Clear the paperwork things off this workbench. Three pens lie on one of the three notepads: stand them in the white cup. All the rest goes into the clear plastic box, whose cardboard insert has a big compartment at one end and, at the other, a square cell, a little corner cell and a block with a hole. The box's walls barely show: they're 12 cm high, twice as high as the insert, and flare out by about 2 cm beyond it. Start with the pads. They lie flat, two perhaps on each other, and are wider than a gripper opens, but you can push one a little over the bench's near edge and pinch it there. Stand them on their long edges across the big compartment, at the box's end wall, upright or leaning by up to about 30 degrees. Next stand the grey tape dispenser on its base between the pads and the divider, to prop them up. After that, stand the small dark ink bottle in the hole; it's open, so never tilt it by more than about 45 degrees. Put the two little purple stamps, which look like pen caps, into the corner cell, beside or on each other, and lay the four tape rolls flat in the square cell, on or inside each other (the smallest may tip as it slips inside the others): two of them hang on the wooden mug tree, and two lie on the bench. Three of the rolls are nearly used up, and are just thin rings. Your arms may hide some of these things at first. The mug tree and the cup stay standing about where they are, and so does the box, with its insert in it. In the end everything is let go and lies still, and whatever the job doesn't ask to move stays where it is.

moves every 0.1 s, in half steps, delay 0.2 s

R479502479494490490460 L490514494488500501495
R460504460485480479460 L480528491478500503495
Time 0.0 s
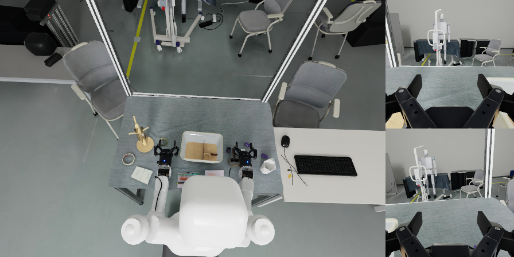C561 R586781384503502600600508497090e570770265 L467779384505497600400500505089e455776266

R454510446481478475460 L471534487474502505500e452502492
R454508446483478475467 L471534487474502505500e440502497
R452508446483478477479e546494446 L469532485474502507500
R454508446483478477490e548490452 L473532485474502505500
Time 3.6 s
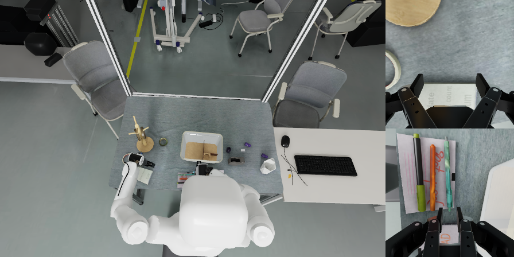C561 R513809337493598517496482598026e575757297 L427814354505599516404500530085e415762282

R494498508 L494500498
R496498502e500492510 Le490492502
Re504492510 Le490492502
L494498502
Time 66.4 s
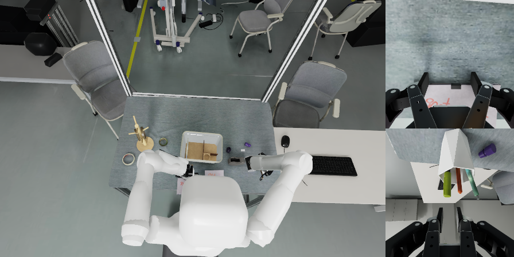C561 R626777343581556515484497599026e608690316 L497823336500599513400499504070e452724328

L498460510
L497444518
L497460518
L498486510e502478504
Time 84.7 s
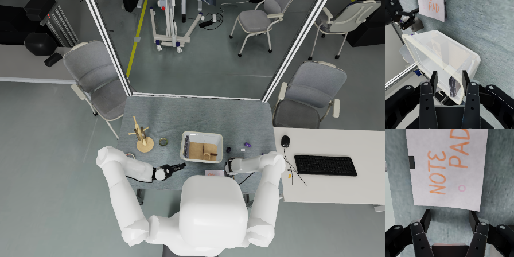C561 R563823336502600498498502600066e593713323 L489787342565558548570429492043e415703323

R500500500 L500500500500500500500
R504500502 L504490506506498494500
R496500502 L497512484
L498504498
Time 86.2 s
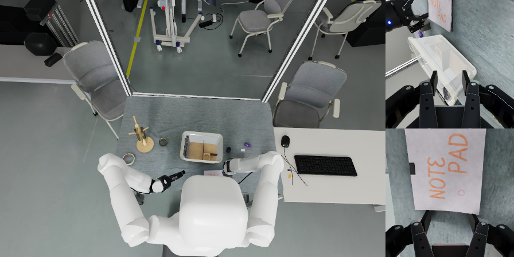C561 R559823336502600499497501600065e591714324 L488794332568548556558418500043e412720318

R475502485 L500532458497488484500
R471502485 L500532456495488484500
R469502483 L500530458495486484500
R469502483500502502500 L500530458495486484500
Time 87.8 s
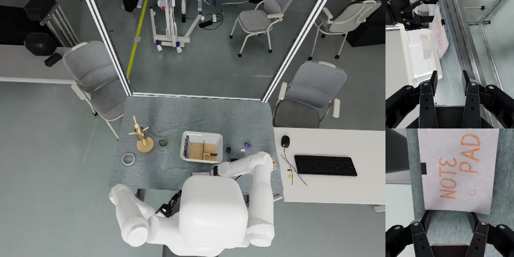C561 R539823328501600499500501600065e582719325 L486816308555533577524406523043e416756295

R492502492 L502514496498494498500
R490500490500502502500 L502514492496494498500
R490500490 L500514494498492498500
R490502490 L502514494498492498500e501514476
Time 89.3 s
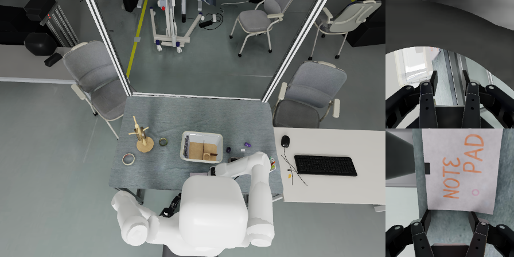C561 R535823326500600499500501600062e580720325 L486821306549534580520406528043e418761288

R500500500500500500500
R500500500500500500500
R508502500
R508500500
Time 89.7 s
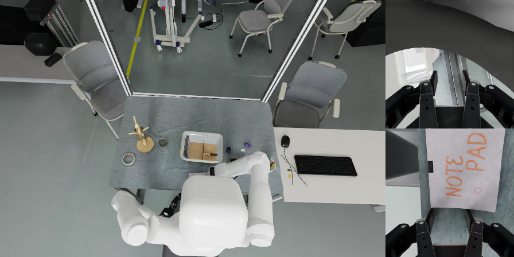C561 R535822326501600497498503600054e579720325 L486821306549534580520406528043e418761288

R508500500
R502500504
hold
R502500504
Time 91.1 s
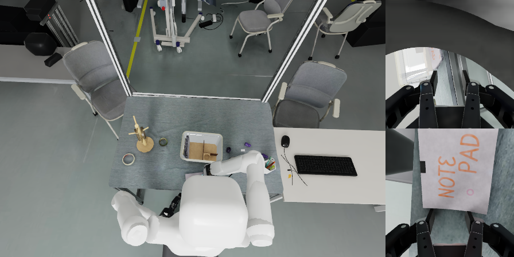C561 R528822330501600499483501599054e572720326 L486821306549534580520406528043e418761288

R468500499500490500500e486516495
R467502489
R467502485
R467500487
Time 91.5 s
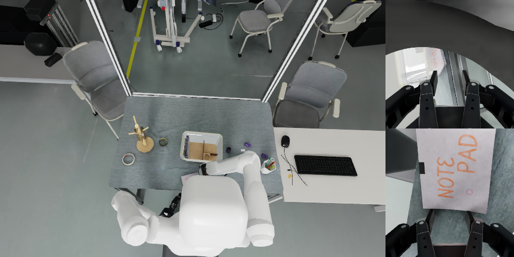C561 R523822330502600499476501597054e568722326 L486821306549534580520406528043e418761288

R471500489 L492498498504496498500e493506480
R476502491e496522492 L486496499508492496500e491508472
R480502491e500524490 L482500495506490496500
R488504491 L490502496504494498500
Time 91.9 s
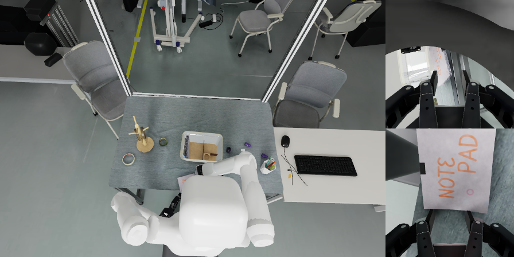C561 R516822329502600499475501597054e565724326 L485820306547530583516405525043e417762286

R490502494 L490502498504496498500
R488500495 L490498500506496498500
R484500493 L488498499506494498500
R484500495e500518492 L488498497506494498500e493506474
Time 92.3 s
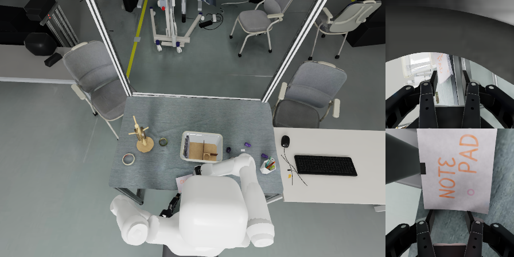C561 R514822328502600499475501597054e564727324 L483820306544526586514403522043e417763282

R488500495e504520490 L492500496e491506474
R496504494 L494504498
hold
hold
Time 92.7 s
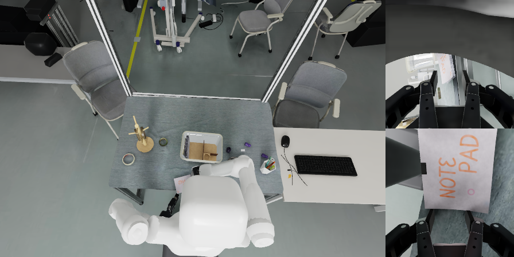C561 R512822327502600499475502597054e564728324 L481819305543524587512403521043e416764279

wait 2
R492500496
R484500495
R476500491500502500500
R476500491
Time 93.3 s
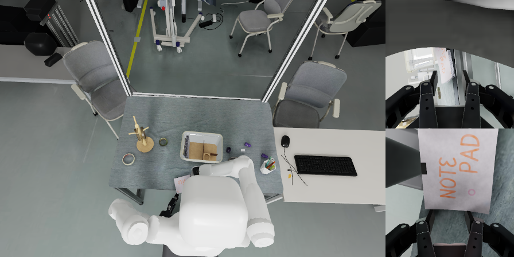C561 R511822327502600499475501597054e563729323 L481820305543524587512403521043e416764279

R475500489e491522488
R475500489e493524486
R475502485498502502500
R475500489
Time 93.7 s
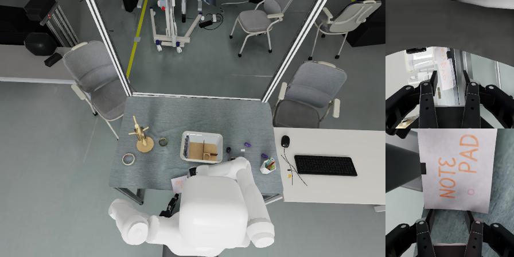C561 R506822325502600499477501597054e560732322 L481820305543524587512403521043e416764279

R484500495
R492500496
R508484502
R518466505
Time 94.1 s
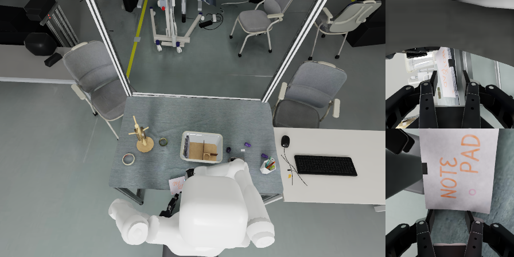C561 R504822324501600499477501597054e560732321 L481820305543524587512403521043e416764279

R539452518e557482511
R555446526e571476511
R565446527
R565444529
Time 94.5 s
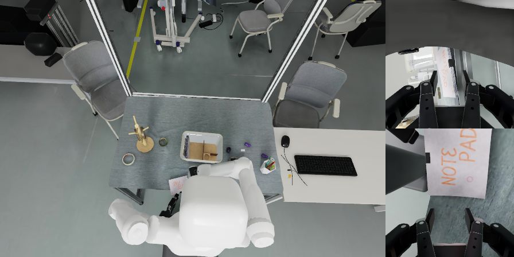C561 R512813326501600498477502597054e569728323 L481820305543524587512403521043e416764279

R539466520
R514488509
hold
hold
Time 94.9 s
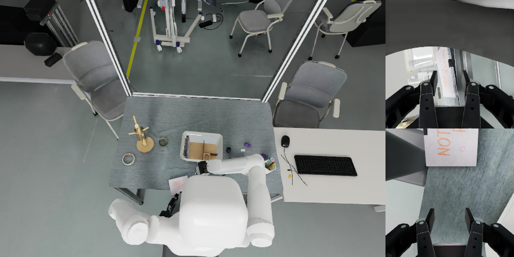C561 R519808329501600499477501597054e577724324 L481820305543524587512403521043e416764279

hold
L495504522500498498500
L490506544
L498502548
L508500540
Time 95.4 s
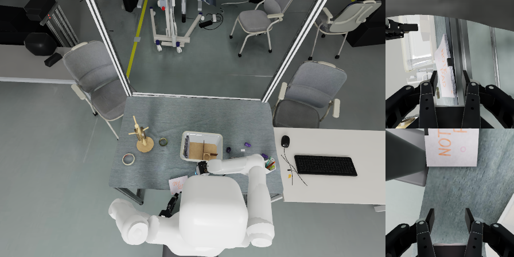C561 R519808329501600499477501597054e577724324 L480821310542524587512403521043e416763281

L509488520
L506476506
L500470500
L498468500
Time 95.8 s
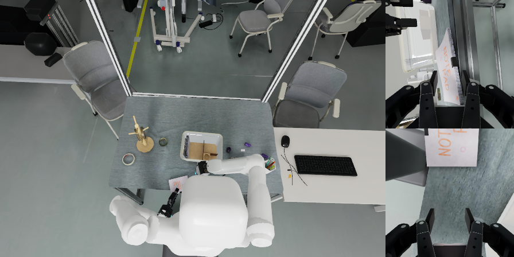C561 R519808329501600499477501597054e577724324 L482818314542524587511403521043e415762284

L498476500500498500460
L498484500500498500460
L498492500500500500470
L498496502500500500490e492498492
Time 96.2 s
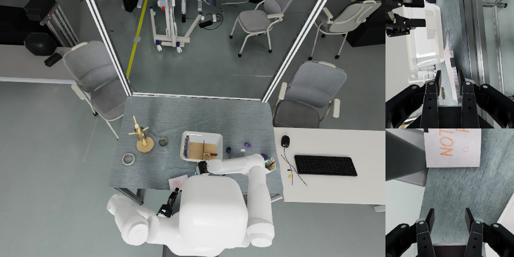C561 R519808329501600499477501597054e577724324 L482814314541524588511403521011e413760284

L498462500500500500494e476486495
L498428498500500500494
L496448502500500500494
L496480504
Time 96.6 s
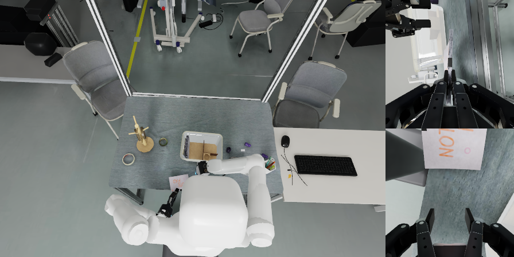C561 R519808329501600499477501597054e577724324 L482806313542524588512403521007e410759284

hold
hold
hold
hold
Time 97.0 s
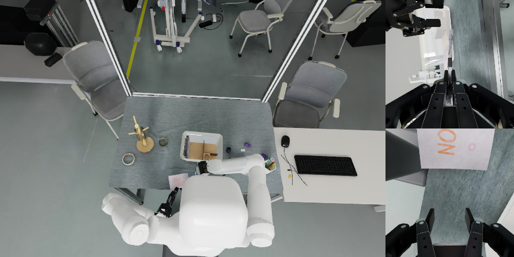C561 R519808329501600499477502597054e577724324 L481804314541525588511403522007e407756286

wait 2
L495474514496492492494
L487448527489486484494
L485440533487484483494
L486440535487484483494
L486438535487484481494e472476495
L485440533489486480494e471480489
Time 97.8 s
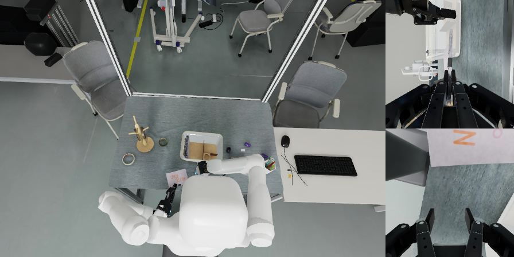C561 R519808329501600499477502597054e577724324 L479795319535529589499405531007e404752287

L483444529487484483494
L485440531485484483494
L487438533489486482494
R512490495500502496522 L488438535489484482494
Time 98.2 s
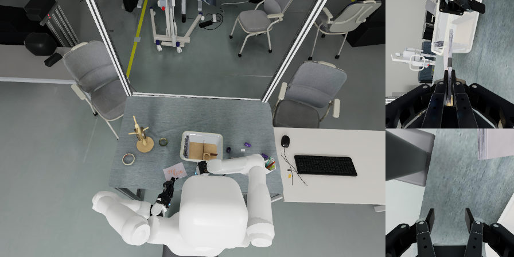C561 R519808329501600499477502597054e577724324 L476783325529534590482410540007e400748287

R526482491500504494522 L488438537487482481494e490484504
R524482493500502496514 L491444532489486482494e492490500
R530480493500502496500 L495450532487484479494
R536478490500502494500 L500450540483478475494
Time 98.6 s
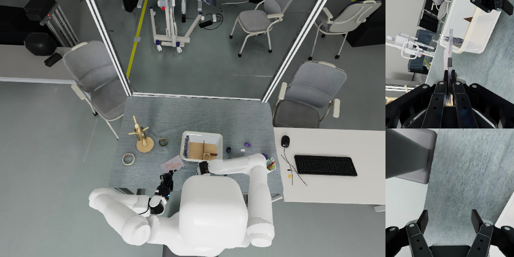C561 R523805328504600498479503598075e579722324 L474771332524538589467417545007e398744291

R540476492500504492500 L510448548483478473494
R540478494500504492500 L518454547485478473494
R542480498500502492500 L524464547485478473494e542514534
R542482502500502492500 L528474547483478471494e545518532
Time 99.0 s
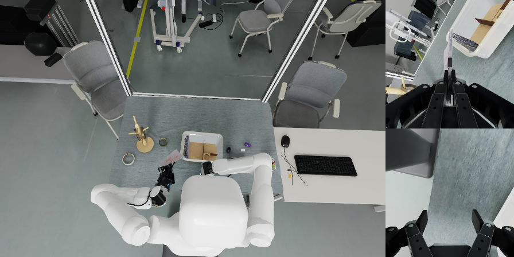C561 R530800326509600498481504598075e585719324 L474763340516548586446431548007e402743296

R542484506502504492500 L530484545481478471494
R544486508502504494500 L534488547483478473494
R544486510500504494500 L538492546483478473494
R545488512500502492500 L540498544481478473494
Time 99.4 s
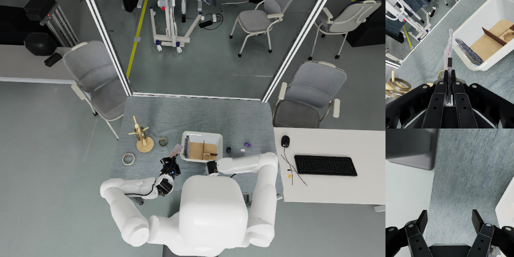C561 R539797327515599498483505598075e590715324 L480760349513557581427450546007e411745303

R543490516500502492500 L542502544481478473494
R543492518500502494500 L544506544481476473494
R543494522502504494500 L544508544481476471494
R541496522502504494500 L546506544481478471494
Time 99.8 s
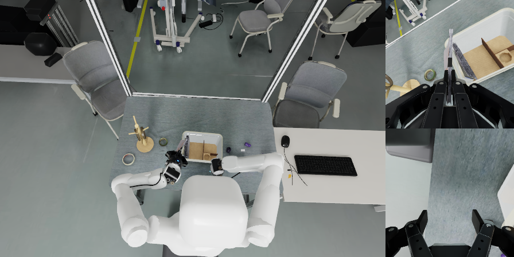C561 R548795329520598497485506599075e595712322 L487760358511566575412471538007e423748308

R539498524502504494500 L544506544481478473494e572522507
R539498528502504494500 L544506544481478473494e576522503
R539500530502502494500 L546514538477478471494
R537502530502502494500 L546514540479476471494
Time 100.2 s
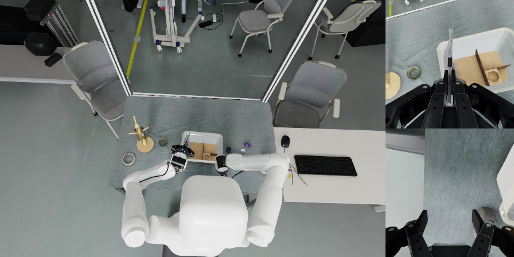C561 R557794334525597497488506599075e598709321 L497762368513574566403497524007e437751311

R535504532502504494500 L542524538481480475494
R535504532502504494500 L537536532483482479494
R534504535 L521556517489490488494
R534506535502502496500 L510570502496498494494
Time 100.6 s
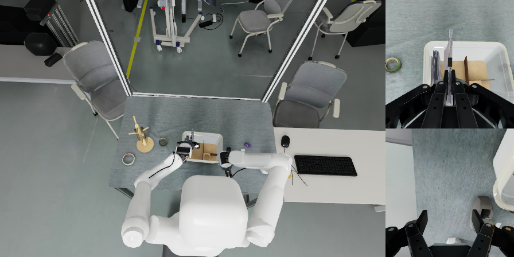C561 R564795340528596497490506599075e600708321 L504767376517579559401514510007e447754310

R532508535504502494500 L502580494e514540457
R530508535504502494500 L502580494e516538457
R528510535 L502572492
R528510537502500496500 L502562494
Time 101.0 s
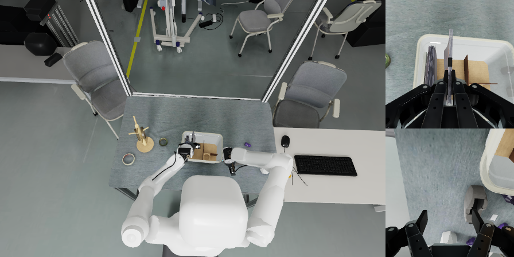C561 R571796347532595498491505600075e599708321 L504781376518579559402515509007e450759304

R526512537e484496509 L498550496
R524516535502502496500e480496511 L496542496
R524510541504502496500 L490530496
R522512539504500496500 L484522497
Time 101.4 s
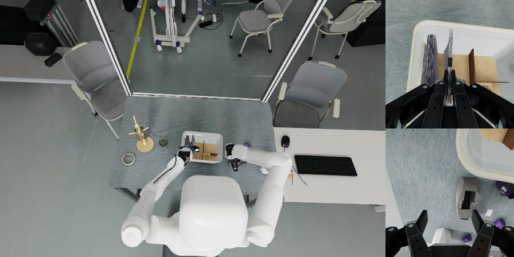C561 R576799353534594499492504600075e598708322 L504789376518579558402516509007e451762300

R522514537 L478516499
R521516533502500496500 L478512501
R513510519e480496511 L490508500500498500514
R502506504e484488509 L502504498500498500509
